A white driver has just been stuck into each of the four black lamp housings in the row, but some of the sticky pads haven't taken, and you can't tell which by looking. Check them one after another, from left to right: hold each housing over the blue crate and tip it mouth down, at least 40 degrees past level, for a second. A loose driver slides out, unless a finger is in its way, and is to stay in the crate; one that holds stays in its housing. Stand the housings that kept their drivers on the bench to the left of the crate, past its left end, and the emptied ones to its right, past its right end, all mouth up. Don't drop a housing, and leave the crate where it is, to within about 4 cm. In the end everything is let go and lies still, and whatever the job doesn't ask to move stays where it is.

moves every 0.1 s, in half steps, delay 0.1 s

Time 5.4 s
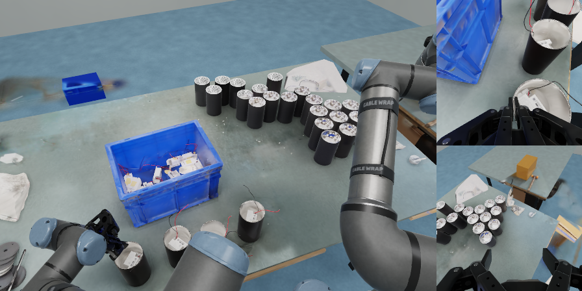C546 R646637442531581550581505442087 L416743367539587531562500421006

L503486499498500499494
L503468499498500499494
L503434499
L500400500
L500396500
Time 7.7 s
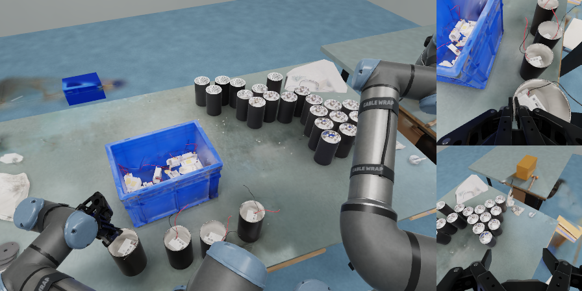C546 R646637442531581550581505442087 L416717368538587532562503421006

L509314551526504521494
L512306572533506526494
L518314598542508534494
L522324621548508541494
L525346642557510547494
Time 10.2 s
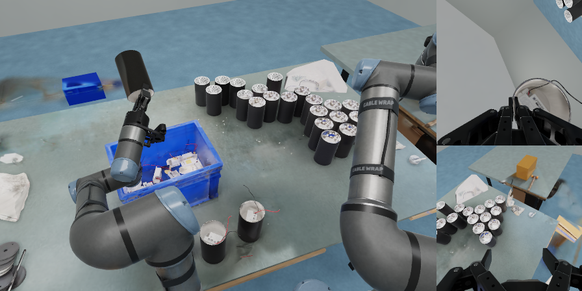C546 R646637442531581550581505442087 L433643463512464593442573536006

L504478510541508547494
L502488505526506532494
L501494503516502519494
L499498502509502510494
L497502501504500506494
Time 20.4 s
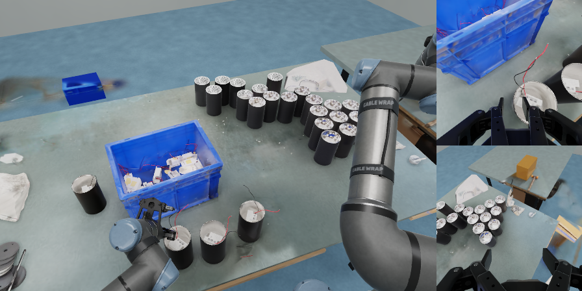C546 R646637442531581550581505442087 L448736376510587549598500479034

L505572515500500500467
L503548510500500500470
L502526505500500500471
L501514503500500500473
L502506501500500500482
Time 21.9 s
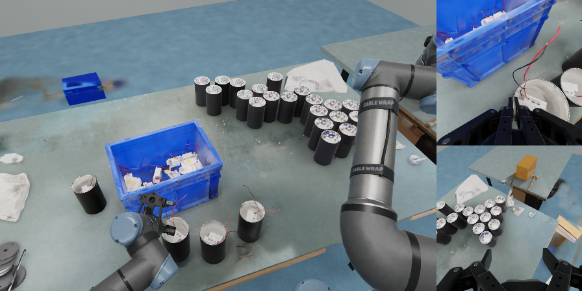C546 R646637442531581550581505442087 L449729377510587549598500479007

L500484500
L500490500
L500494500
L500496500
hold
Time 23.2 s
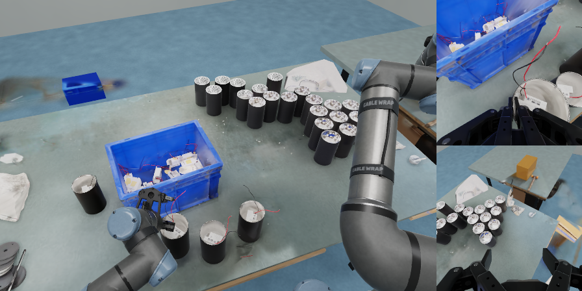C546 R646637442531581550581505442087 L449722378509586550598502479007

L496328526509508521494
L492310546513512531494
L487302564518516542494
L483312590522520552494
L479322610527524561494
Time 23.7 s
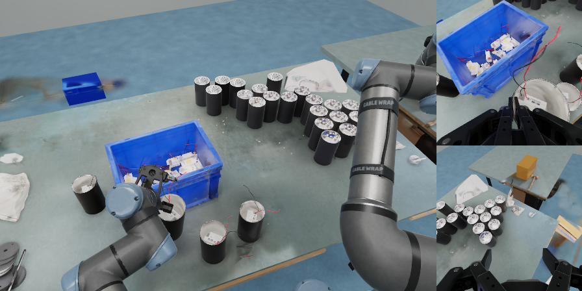C546 R646637442531581550581505442087 L447695384499584555595518474007

L476344633532528569494
L473362647534530576494
L472386659537532580494
L472402665537532584494
L472418670539532585494
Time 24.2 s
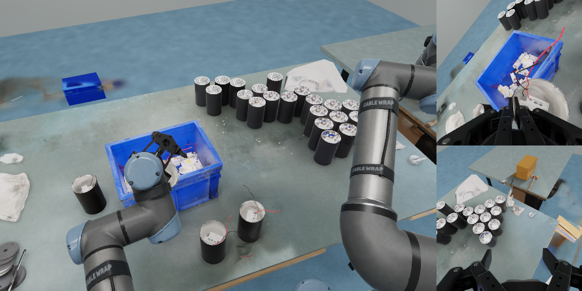C546 R646637442531581550581505442087 L443674405480569570576556467007

L473430673538532587494
L474438671540532587494
L474442666540534587494
L476444661541534590494
L476444654543534591494
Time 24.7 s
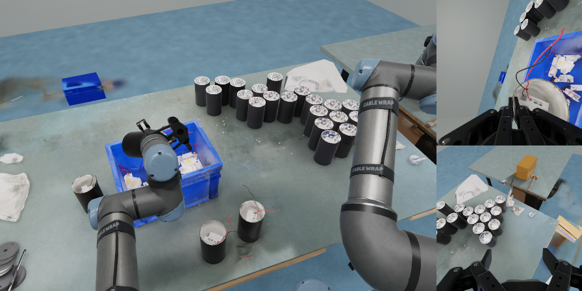C546 R646637442531581550581505442087 L438664431469540586537589472007

L478444644547534592494
L479444636549534593494
L481444622551534592494
L483446612553534593494
L486446594555534594494
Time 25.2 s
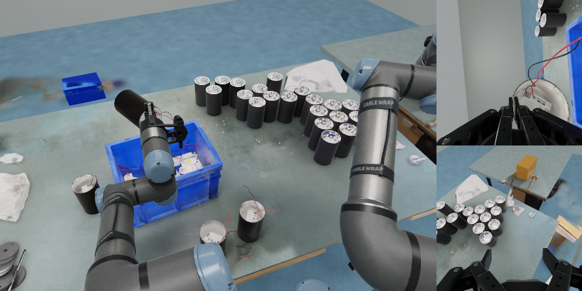C546 R646637442531581550581505442087 L435654452475503597487599493007

L490446578557534592494
L494448558557534592494
L496450542560534591494
L499456528557532583494
L501462520553530578494
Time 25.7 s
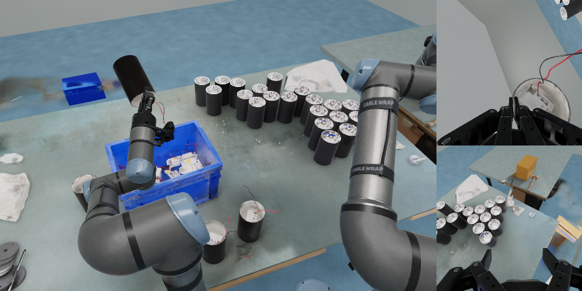C546 R646637442531581550581505442087 L434645463500467594446579528007

L501472513542524562494
L501480509534520550494
L500490506521514532494
L498496504513508520494
L499500502507504509494
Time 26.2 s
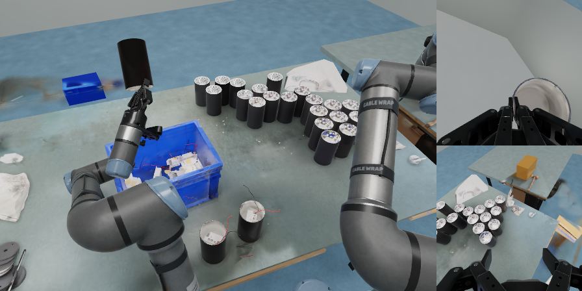C546 R646637442531581550581505442087 L434641465522453586431555548006

L497502501505502504494
hold
hold
hold
hold
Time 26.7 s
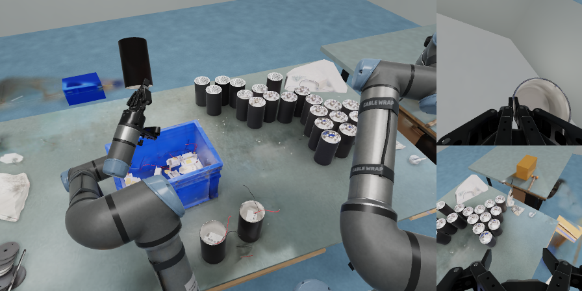C546 R646637442531581550581505442087 L434641465524452584431552550006

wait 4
L509504504496498494494
L517508507493496486494
L538516513484490470494
L555520518479486457494
L576530526471480439494
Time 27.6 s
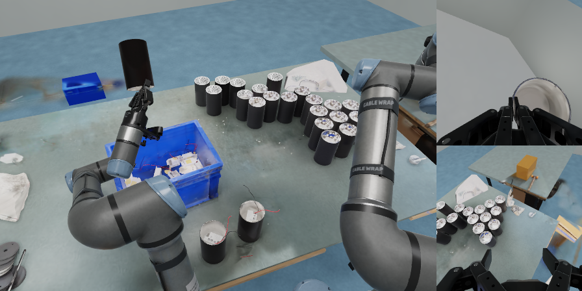C546 R646637442531581550581505442087 L436643466518454587434560545006

L590538532465476426494
L602546535461472415494
L610552536457470409494
L615556536456470407494
L619556536454470406494
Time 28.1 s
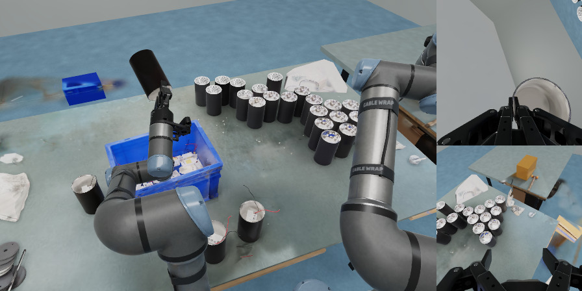C546 R646637442531581550581505442087 L450649472489470595462589524006

L620556534454468406494
L622554534455468404494
L622552534457468405494
L623552533457468405494
L623552533457468405494
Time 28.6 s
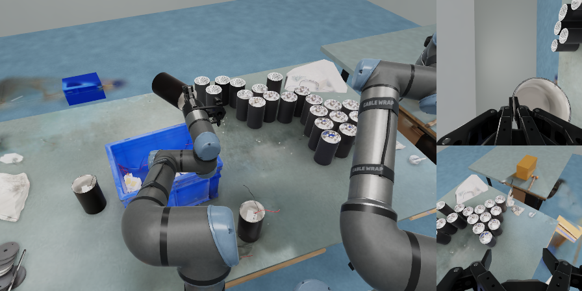C546 R646637442531581550581505442087 L468659479467506594510599497006

L623554533457468405494
L621558532457466405494
L621564532455466404494
L619576531454466406494
L619584531454468406494
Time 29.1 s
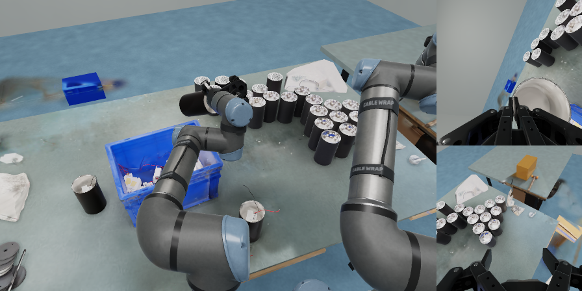C546 R646637442531581550581505442087 L485668485465545582558579482006

L617596530454468406494
L615606530454468406494
L606630526457470409494
L596650524460470413494
L570676518467476428494
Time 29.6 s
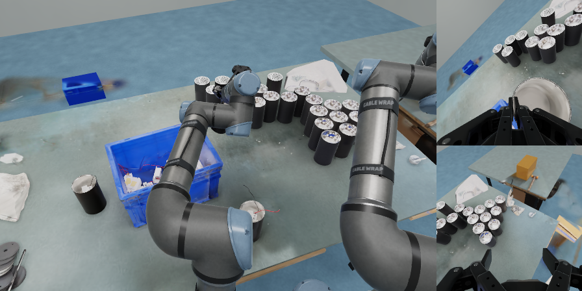C546 R646637442531581550581505442087 L502684490484575564591537480006

L547698511472480441494
L530712506478484454494
L517726500481488462494
L509720499485490468494
L505714498487492473494
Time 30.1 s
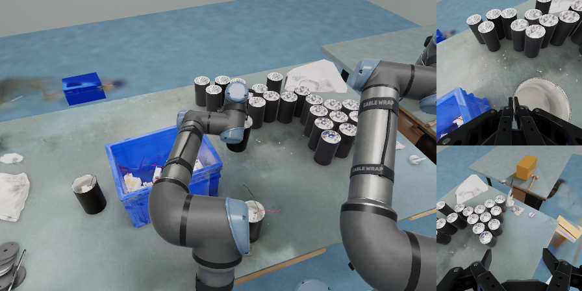C546 R646637442531581550581505442087 L508715491500585553599509486006

L503684497490494481494
L501658498494496487494
L501620498497498492494
L501592498
L501560498
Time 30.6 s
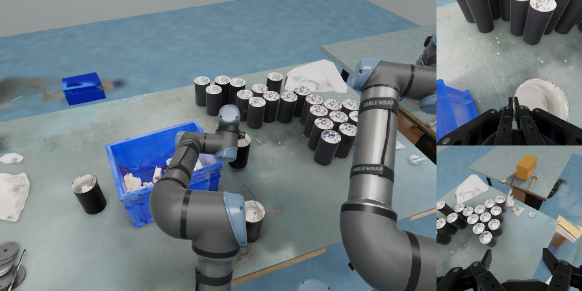C546 R646637442531581550581505442087 L508739491506587550599500488006

L500536500
L500520500
L502510501
L501508498
L503508499
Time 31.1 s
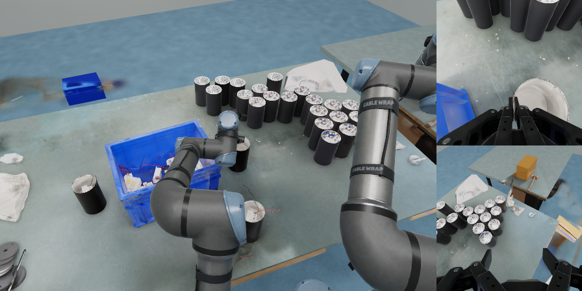C546 R646637442531581550581505442087 L508743491506586550599500488006

L501508498
L501508498
L501508498500500500531
L501506498500500500531
L503506499500500500531
L501506498498500499531
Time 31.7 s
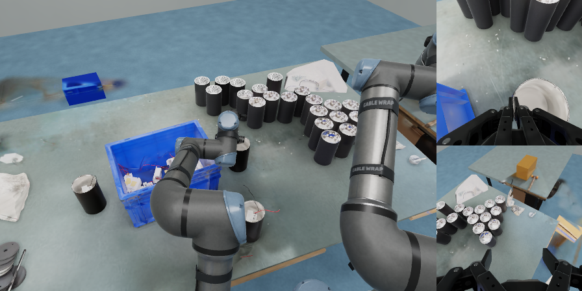C546 R646637442531581550581505442087 L508743491506586550599500488012

L502486496498500499524
L502468494498500499508
L501428487
L500390483
L493352458
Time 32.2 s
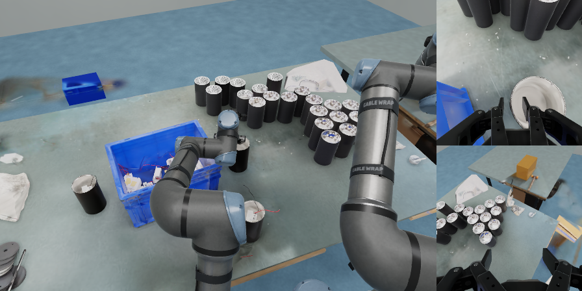C546 R646637442531581550581505442087 L508739490506587549599500488037

L486330434
L475338391502498501500
L462358353
L454394320502496501500
L446424297
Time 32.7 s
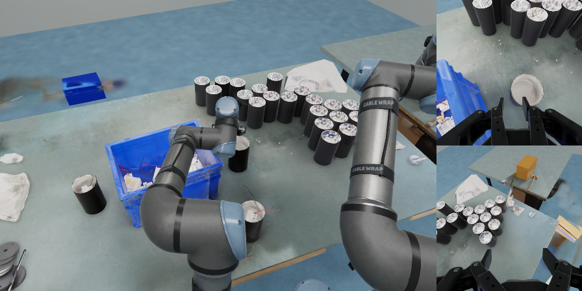C546 R646637442531581550581505442087 L505717476506587549599500489037

L443452285500494500500
L441474278500494500500
L440492275500494500500
L441504273500494500500
L442518276
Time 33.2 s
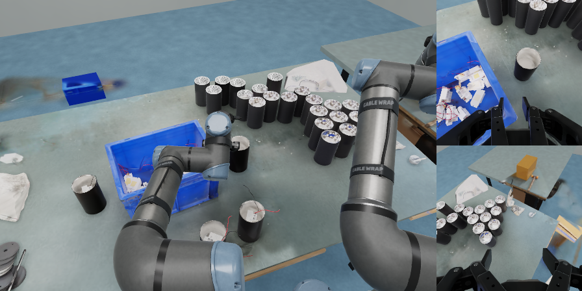C546 R646637442531581550581505442087 L496712443504587549600500492037

L442526276502494501500
L444538277
L443546278
L444556281503496499500
L445562285
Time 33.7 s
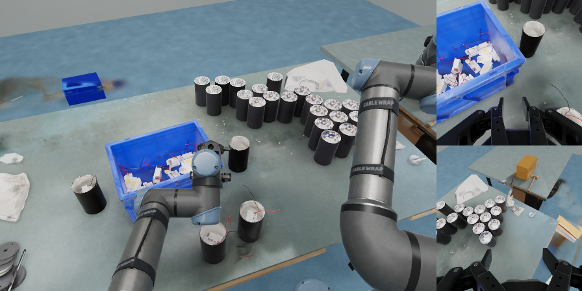C546 R646637442531581550581505442087 L487717410502587549600500494037

L450564303501496498500
L454562320
L464554354
L472546383
L482530422
